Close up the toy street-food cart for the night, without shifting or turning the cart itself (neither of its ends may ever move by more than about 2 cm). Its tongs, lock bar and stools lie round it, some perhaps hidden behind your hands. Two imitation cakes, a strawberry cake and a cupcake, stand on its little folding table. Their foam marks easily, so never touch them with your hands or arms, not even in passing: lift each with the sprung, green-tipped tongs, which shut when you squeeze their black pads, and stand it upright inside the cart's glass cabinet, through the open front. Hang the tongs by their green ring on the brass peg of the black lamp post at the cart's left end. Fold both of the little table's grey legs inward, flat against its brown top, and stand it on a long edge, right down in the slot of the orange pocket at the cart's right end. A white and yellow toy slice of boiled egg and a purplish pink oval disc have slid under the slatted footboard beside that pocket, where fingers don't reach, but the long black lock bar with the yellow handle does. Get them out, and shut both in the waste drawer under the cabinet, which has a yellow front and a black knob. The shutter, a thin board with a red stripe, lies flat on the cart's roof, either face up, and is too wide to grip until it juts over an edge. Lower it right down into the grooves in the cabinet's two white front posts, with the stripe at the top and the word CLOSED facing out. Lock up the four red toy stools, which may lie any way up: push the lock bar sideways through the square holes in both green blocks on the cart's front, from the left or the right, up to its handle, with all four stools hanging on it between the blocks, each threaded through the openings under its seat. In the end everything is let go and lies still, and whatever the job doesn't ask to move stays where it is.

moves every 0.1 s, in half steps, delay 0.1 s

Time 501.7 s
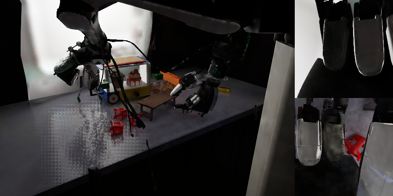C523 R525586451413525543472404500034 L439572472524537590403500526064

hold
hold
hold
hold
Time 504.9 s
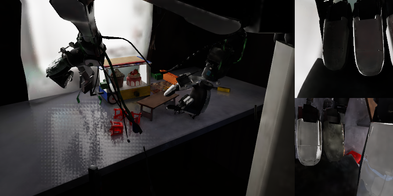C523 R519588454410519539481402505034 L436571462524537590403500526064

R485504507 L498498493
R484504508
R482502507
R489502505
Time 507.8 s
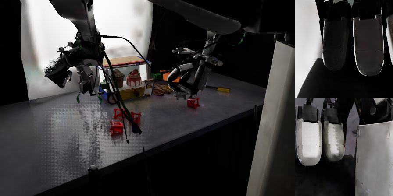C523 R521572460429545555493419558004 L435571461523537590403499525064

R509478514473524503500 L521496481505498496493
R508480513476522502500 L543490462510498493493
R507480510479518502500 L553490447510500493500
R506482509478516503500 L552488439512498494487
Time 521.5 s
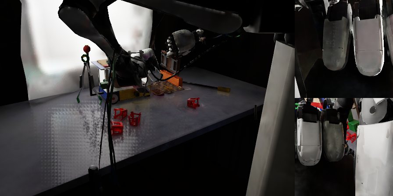C523 R526564530464591521581519556003 L511570472587539529490454588006

R507502510 L457508515513506539508
R507502508 L459508515513506537507
R505500504 L461508513513508537509
L461508513513508537508
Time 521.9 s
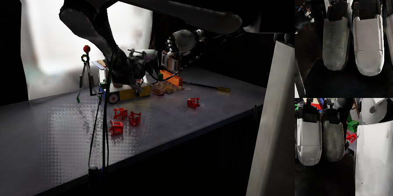C523 R527564531465591521581518555003 L508574473577559524512449585010

L461508513513508537508
L462508514513510537507
L463508513513510537508
L463506513514508538507
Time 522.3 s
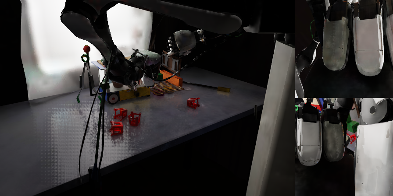C523 R527564531465591521582518555003 L505577474562576521535449579014

L465506511513508537509
L467508511511510535508
L466508512513510537509
L466508512513510537507
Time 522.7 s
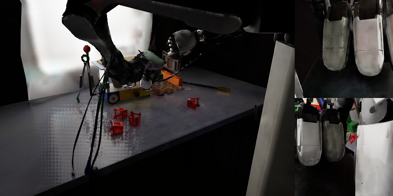C523 R527564531465591521582518555003 L502580476542588522555456571019

L467508511511510535508
L467508511511510535507
L467508511511510535508
L467508511511510535507
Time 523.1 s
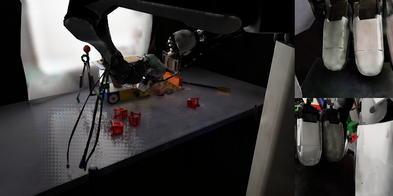C523 R527564531465591521582518555003 L500583477520595525572469562023

L468508509511510535509
L470508510511512535508
L471510509511512535509
L471510509511510535507
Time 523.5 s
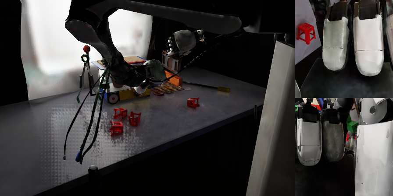C523 R527564531465591521582518555003 L497586479497595530584486552027

L472514512507508528507
L471518513506506519506
L469518519506502509506
L473518520503498502505
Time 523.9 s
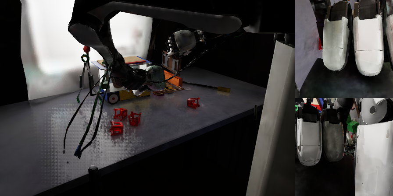C523 R527564531465591521582518555003 L494589481482592536589500545030

L477516515501498498505
L483510510
L482506507
L480506507
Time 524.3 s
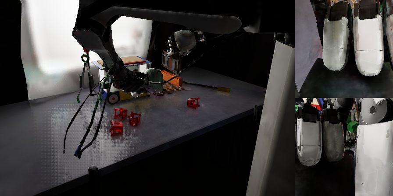C523 R527564531465591521582518555003 L493592484482591536589500545031

L478508509
L478508509
L480508507
L481504506
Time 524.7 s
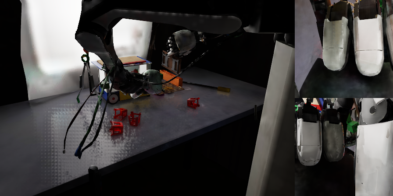C523 R527564531465591521582518555003 L492594486482591536589500545031

L482502501501498498467
L486498499501498498467
L488494499501498498479
L497492500502500497490
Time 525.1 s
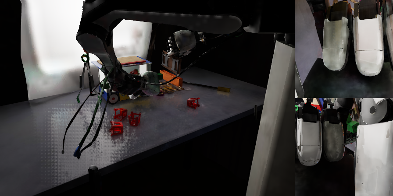C523 R527564531465591521582518555003 L489595486480592535588502547014

L497492500502500497490
L497492500502500497490
L497494500
L497494500
L497494500
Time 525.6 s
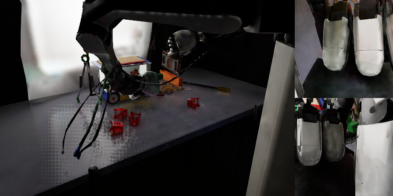C523 R527564531465591521582518555003 L489595486481592535589501547014

L497494500
L500496503
L500496503
L499496502
L499496502
hold
R499506502
R499510502
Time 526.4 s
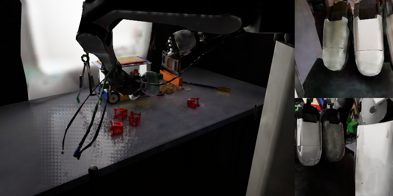C523 R527564531465591521582518555003 L489595486481592535589501546014

R500514503502498501500
R498514503
R500516503
R500516500
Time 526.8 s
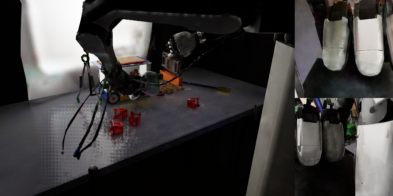C523 R527566532465591522581518555003 L489595486481592535589501546014

R501514498
R507510498
R510506497
R510504497
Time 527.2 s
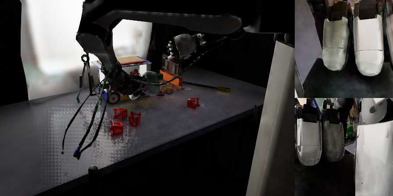C523 R528569532465591522581518555003 L489595486481592535589501546014

R506506499
R502512501497500498500
R500512500
R498512503497500498500
